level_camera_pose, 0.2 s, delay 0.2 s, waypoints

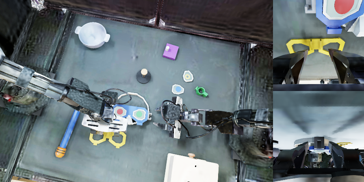R 86 700 88, -80 59 11, -14 -1 -99, 45. L -104 691 24, 1 97 -25, 99 -4 -13, 43. Camera 727, 1 96 27, 100 -1 0
R521675272420559511486499401045 L474673256501597475599496487043

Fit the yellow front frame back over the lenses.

R517676272420559511486501401046 L473677256497597476599500487042
